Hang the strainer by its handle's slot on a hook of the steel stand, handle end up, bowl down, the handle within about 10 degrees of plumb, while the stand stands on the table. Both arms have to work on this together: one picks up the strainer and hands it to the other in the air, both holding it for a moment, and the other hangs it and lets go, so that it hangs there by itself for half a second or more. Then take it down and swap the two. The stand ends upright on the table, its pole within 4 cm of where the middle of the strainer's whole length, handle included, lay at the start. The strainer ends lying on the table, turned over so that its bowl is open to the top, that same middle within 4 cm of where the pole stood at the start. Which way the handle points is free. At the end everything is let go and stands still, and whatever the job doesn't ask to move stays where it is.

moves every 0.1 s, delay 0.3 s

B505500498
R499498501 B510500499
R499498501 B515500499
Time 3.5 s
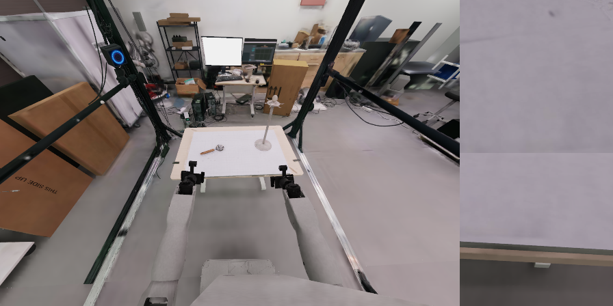C549 R579693356505564576599490503089e574659206 L443686363495561579599513497089e448658211 E500549

R499498501 B518500500
B520500500
B520500500
B520500500
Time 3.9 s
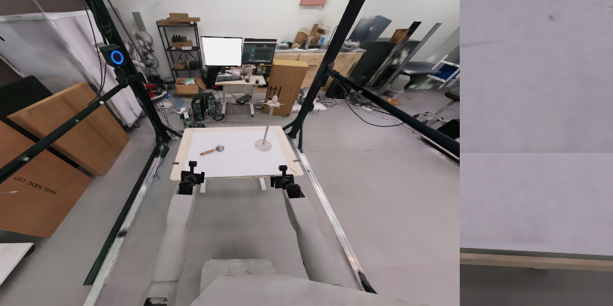C549 R581690364503564577599490504089e577656214 L444683368493561579599513498089e451656216 E500549

B520500500
B520500500
B520500500
B520500500
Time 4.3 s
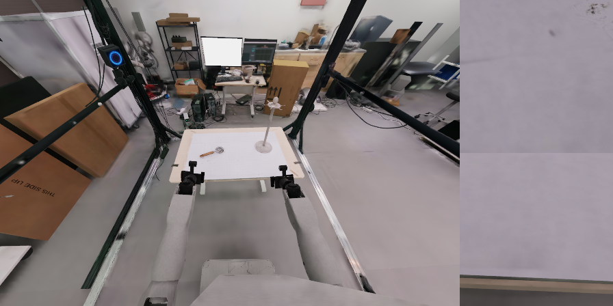C550 R581690361504564576599490504089e576655211 L444682366494561579599513498089e451655214 E500549

B520500500
B520500500
B520500500
B520500500
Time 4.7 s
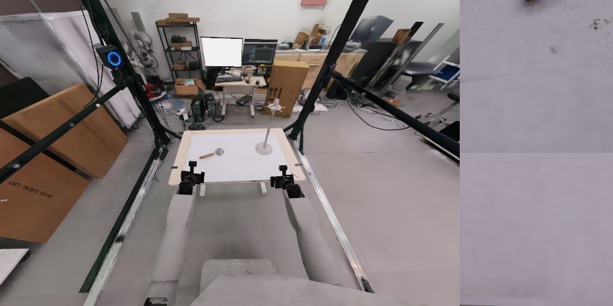C549 R579687362503564576599490504089e575653212 L442680366493561579599513498089e449653214 E500549

B520500500
B520500500
B520500500
B520500500
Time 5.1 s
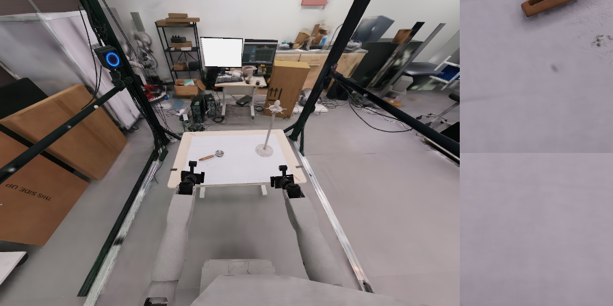C549 R582683359503564576599490504089e578649208 L445676363493561579599513498089e452649211 E500549

B520500500
B520500500
B521500500
B521500500
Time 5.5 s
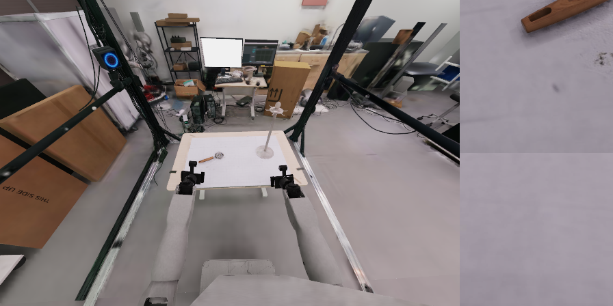C549 R580690363503564576599490504089e577656213 L444683368493561579599513498089e451656216 E500549

B521500500
B520500500
B520500500
B520500500
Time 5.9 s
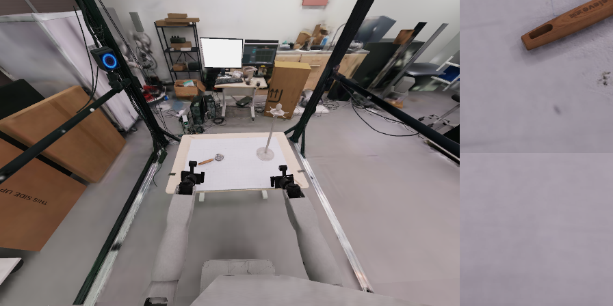C549 R584689362503564577599490504089e581654212 L447681366493561579599513499089e455654214 E500549

B520500500
B520500500
B520500500
B520500500
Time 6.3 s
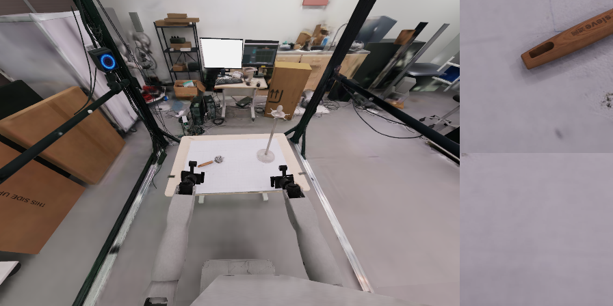C550 R583687359504564576599490504089e579653209 L447680364494561579599513498089e453653212 E500549

B520500500
B520500500
B520500500
B520500500
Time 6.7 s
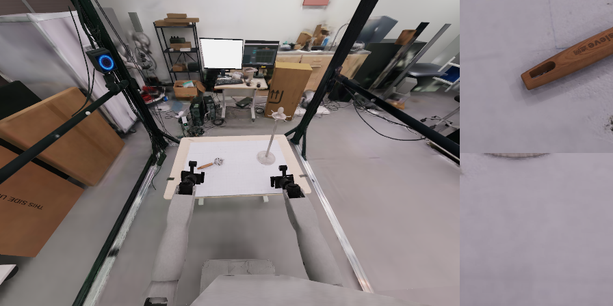C549 R580688360504564576599490504089e576654209 L443681364494561579599513498089e450654212 E500549

B520500500
B520500500
B520500500
B520500500
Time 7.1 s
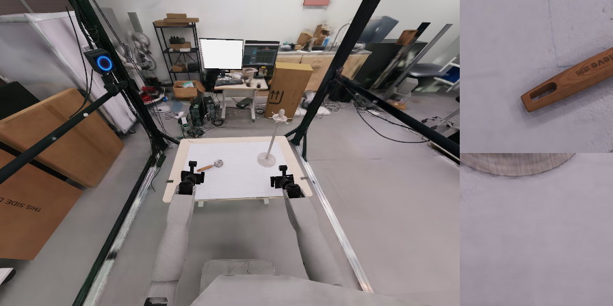C549 R583689358504564576599490504089e579655208 L446682363494561579599513498089e453654211 E500549

B520500500
B520500500
B520500500
B520500500
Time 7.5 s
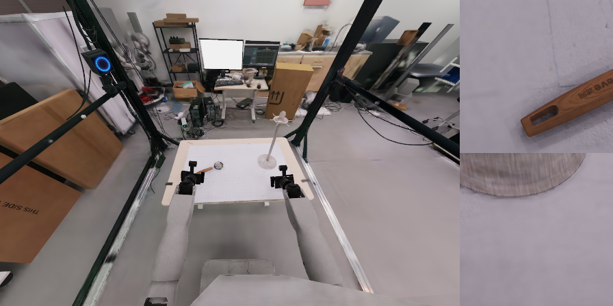C550 R582687359503564577599490505089e580653209 L445680362493561579599513499089e454653211 E500549

B520500500
B521500500
B521500500
B520500500
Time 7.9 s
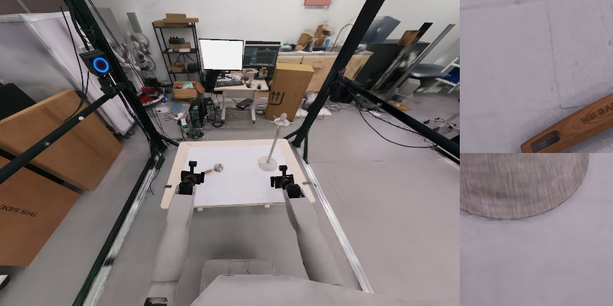C548 R578684364503564576599490504089e575650213 L442677368493561579599513498089e449650216 E500549

B520500500
B520500500
B520500500
B520500500
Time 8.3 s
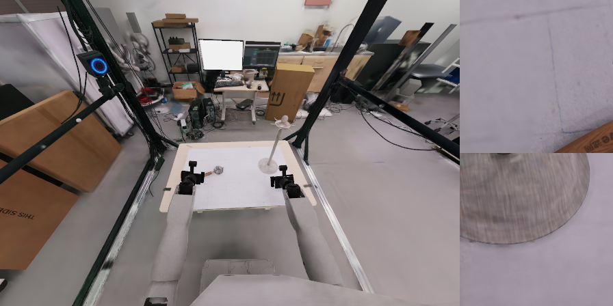C549 R580693362503564576599490504089e577659212 L444686366493561579599513498089e451659215 E500549

B515500500
B510500500
B506500500
hold
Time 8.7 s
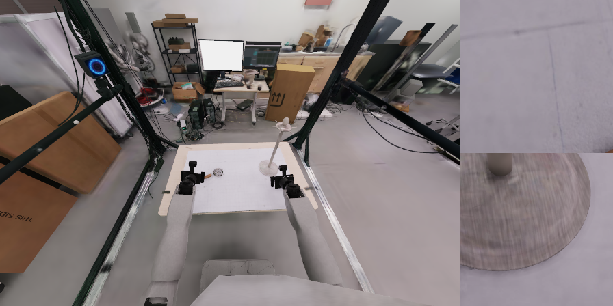C549 R580687360502564577599490506089e579653209 L444680361492561579599513500089e453652209 E500549

hold
hold
hold
R497486496506501500463 L504500501495506502464
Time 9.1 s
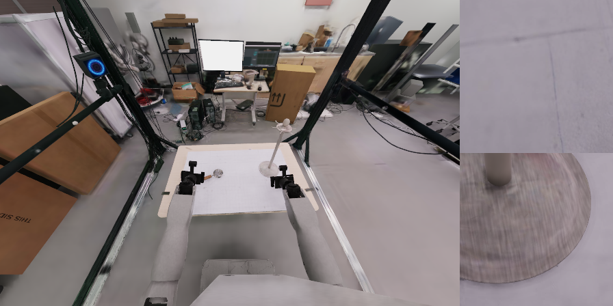C550 R577686359503564577599490505089e574652208 L440679363493561579599513499089e447652211 E500549

R494472493511501500463 L507501501490511505464
R491464491514501501478 L504498503489513507478
R492469488513502501500 L500495505490513508500
R493469489513502501500 L501496504489513507500
R492468489513502501500 L500497504489513507500
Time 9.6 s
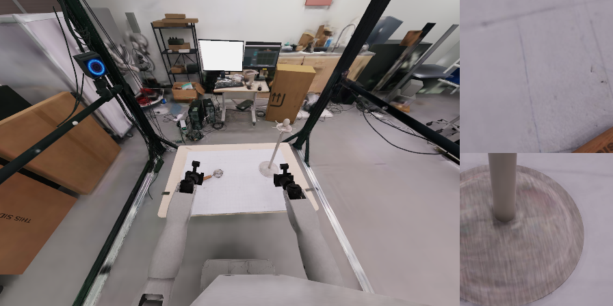C550 R575675359503553585599490503050e572652204 L445681362501570572598515484050e440650215 E500549

R492466490514502501500 L501496505489513507500
R492464489513502501500 L501495504488513508500
R492463489513502500500 L501491504488512508500e552499521
R491462490514501500500e500493484 L512497502486514507500e544502525
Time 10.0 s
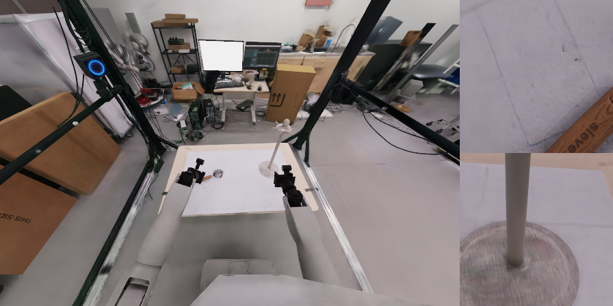C550 R572663355505535594600492498051e569650196 L448683362508581559591518462051e429646223 E500549

R491465490513501501500e502495485 L524503498482518505500e524497532
R492466490513501501500 L516501500482517507500e503490536
R493465490513502500500 L508496505484516508500e487485539
R493465490513502500500 L502492509487515508500
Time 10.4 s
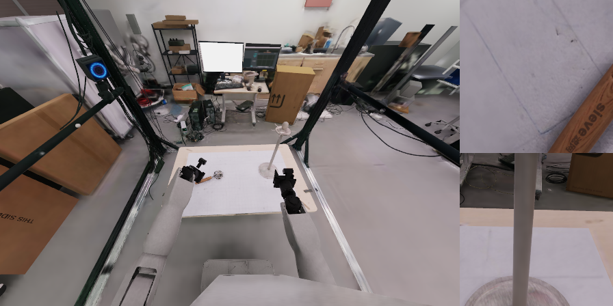C550 R569651350508514599600494493051e566651188 L452688361511590542580517442051e432647232 E500549

R491465490514501501500 L499491510490513508500
R491466490514501501500e504497493 L498494507490513507500e491484531
R495480494508501501500e508498496 L496494506495507505500e506494517
R495482495506500500500 L502496505495506503500
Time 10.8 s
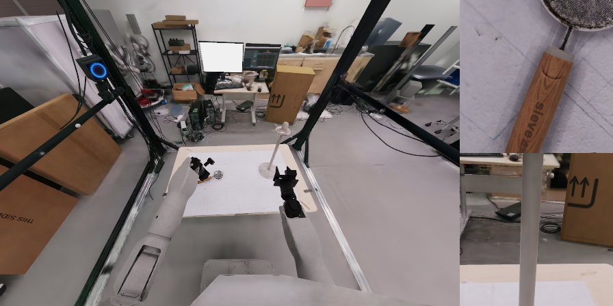C550 R567639347509497600599496490051e566650185 L456687362509597523565511425051e430643243 E500549

R499478495508501500500 L510501499492509502500
R496478494509501500500 L506499502493509503500
R497487496505501500500 L499494506498504503500e507496510
R497490497503501500500 L495494506498503503500e509497508
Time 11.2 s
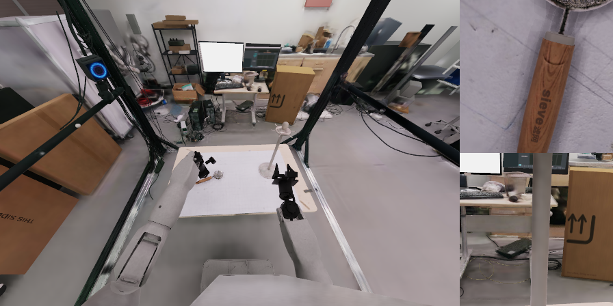C550 R565630345511485598599498489051e566650183 L458689361506599510554505416051e429640250 E500549

R498489496504501500500e507498499 L502498502496504502500
R497487496505500501500e509498500 L509501498495505501500
R496490497504499500500 L506498501497503501500
R500491498503501500500 L501497502498503501500
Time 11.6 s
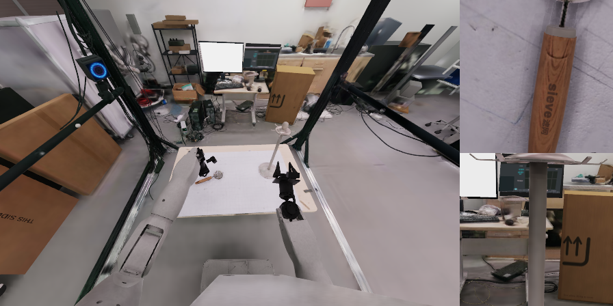C550 R564625343513478597599499486051e566650183 L455687364502600506549504413051e429638255 E500549

R500491498503501500500 L501496503498503501500
R499490498503500500500 L501497502498503501500
R498490498503500500500 L501497501498503501500
R498493499 L500498501
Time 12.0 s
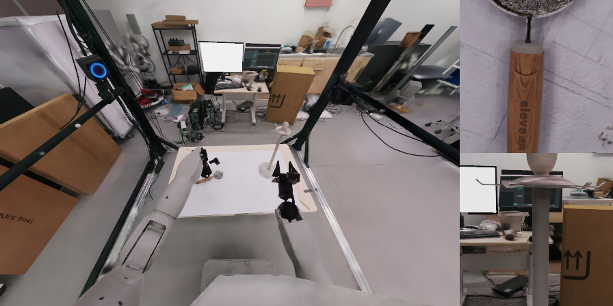C550 R563622342513474596599500487051e567650183 L458687363502600501545500411051e430637258 E500549

R499497500 L500498501e505500501
Le505500500
R500498500
R500498499
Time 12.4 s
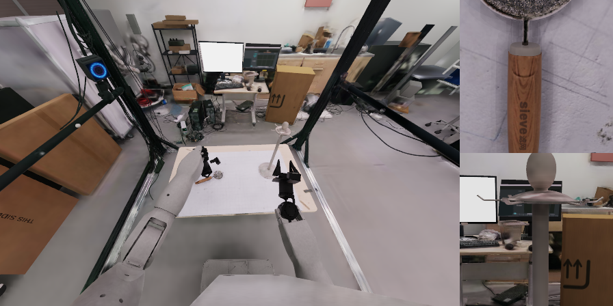C550 R563620342513472595599500487051e567650183 L457687364500600500543500410051e430636259 E500549

R500498499
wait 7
L503512502500501501500
L507523504500502501500
L507519503
L507515501
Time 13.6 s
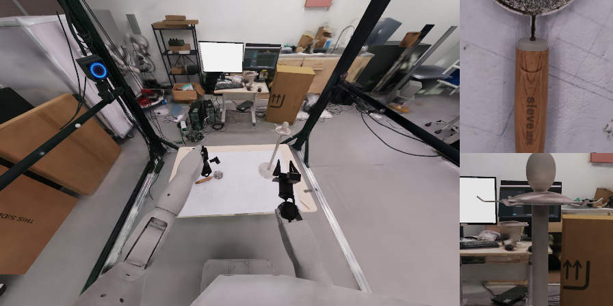C550 R563620342513471595599500487051e567650183 L457688364500600500542500409051e432636259 E500549

L505515503500501500500
L504515503
L502510502
L502507502
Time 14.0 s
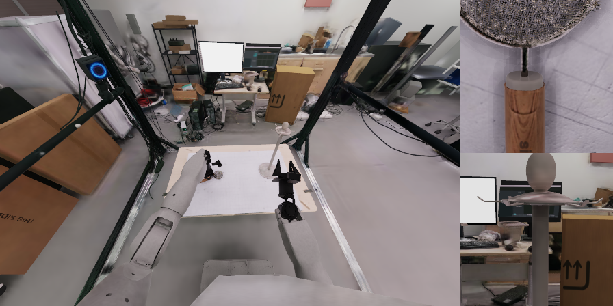C550 R563620342513471595599500487051e567650183 L460697365499600499541500409051e436637260 E500549

L501506503
L501506502
L500506501
L500506501
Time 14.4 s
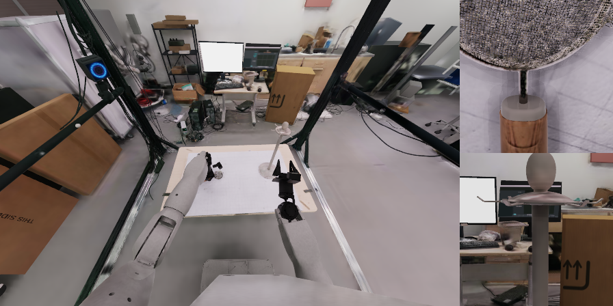C550 R563620342513471595599500487051e567650183 L461702365499600499540499408051e438638260 E500549

L500506501
L500505501501501499500
L500502501
hold
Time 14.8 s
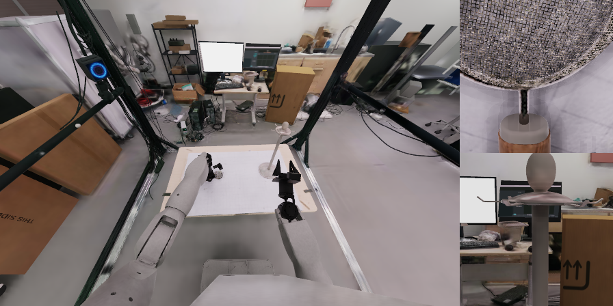C550 R563620342513471595599500487051e567650183 L461704365498600499540499408051e439638260 E500549

hold
hold
hold
hold
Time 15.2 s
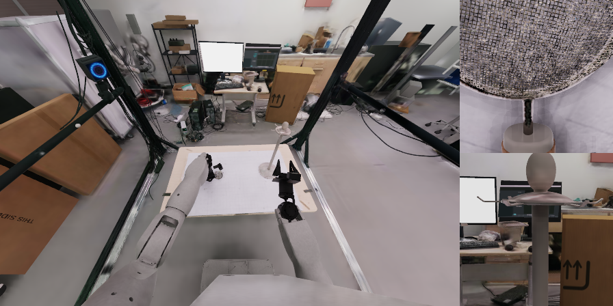C550 R563620342513471595599500487051e567650183 L461705366499600500539500408051e440638260 E500549

hold
L500499500500499500460
L500499500500500500460
L500499500500500500463
L500499500500500501480
L500499500500500500480
L499498500500500500480
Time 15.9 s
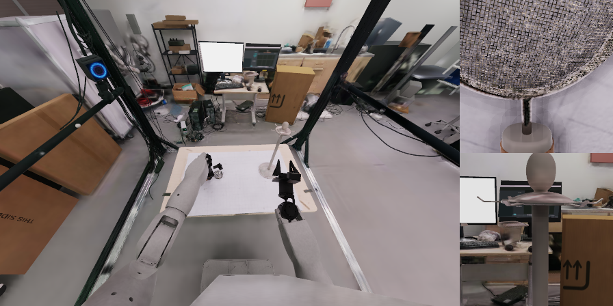C550 R563620342513471595599500487051e567650183 L461705366499600500539500408022e440638260 E500549

R497500500498497503500 L500484500
R494501500495493506500 L501469499
R494502500494493506500 L500465502
R494503499494492506500 L501467502506504499490
R492504499492490507500 L507468498510507497490
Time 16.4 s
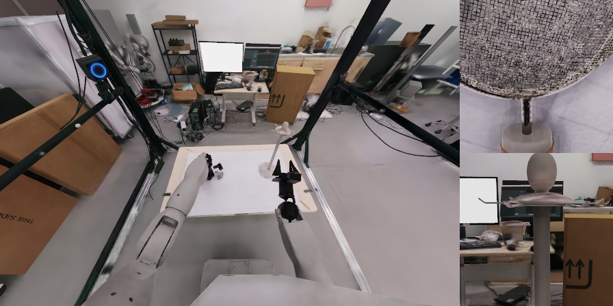C550 R561620342509475596600505492051e568649182 L462700364501600498539498408022e438638259 E500549

R493504499491489508500 L511474491511509496490
R493503499492489508500 L513484486511510496490
R492503499492489508500 L514487485512511495490
R492504499492489508500 L515486484513511495490
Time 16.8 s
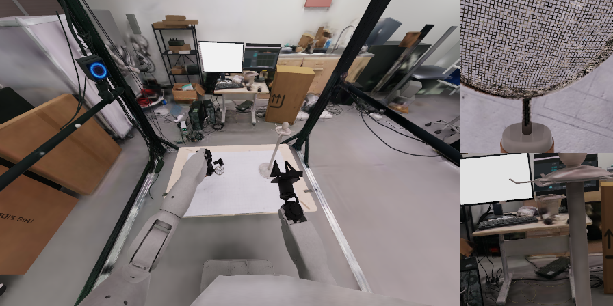C550 R558622342499485599599515503051e570649182 L465687365504599510532508406022e434639255 E500549

R492504499492489509500 L515484485514512495490
R492503499492489509500 L516484486514512495490
R492502500492489508500 L515484485513512495490
R492502500492489508500 L515484485513512495490
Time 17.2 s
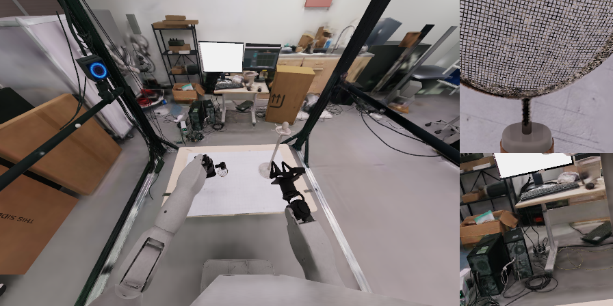C550 R553624341482496598594530518051e573649182 L472681359515594529516527405022e430644242 E500549

R492503500492490508500 L516484485513512494490
R492501500492490508500 L515484486514511494490
R491500500492489509500 L515484486514511495490e486499475
R492500500493489509500 L515485485513512495490e484498477
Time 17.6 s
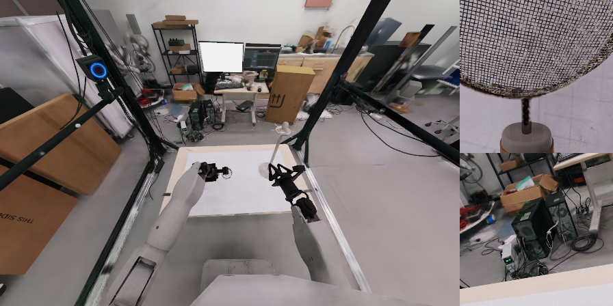C550 R550627340468506595586544527051e575649184 L479675355529585544503545411022e426646230 E500549

R492501500493489508500 L514484485513512495490
R492503500492489508500 L515483486514512495490
R492502501492489509500 L517483486514512495490
R492501501492489509500 L516484485513512495490
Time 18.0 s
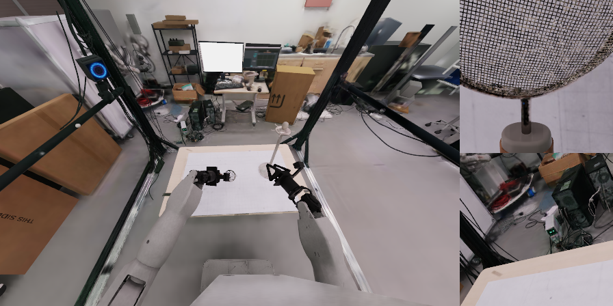C550 R546627340454510588576556533051e576650187 L484669351542574552494560420022e422646222 E500549

R492501501492489509500 L514484485513512495490
R492501500493489509500e521498515 L515483486514512495490
R492501500493489509500e529497515 L515483486514511495490
R494504500492489507500 L515483486513511495490
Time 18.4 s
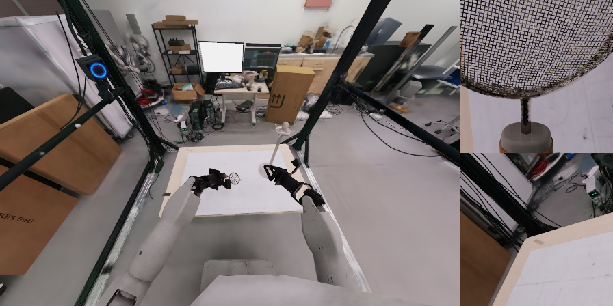C550 R542628339438512577560571537051e580651193 L492661345559557558486577438022e418645215 E500549

R494504501492489507500 L516483486513512495490
R491502501492489508500e524495517 L516484486514512496490
R492501500492489509500e532493518 L516484487514512496490
R495503500492488507500 L516483486514512495490
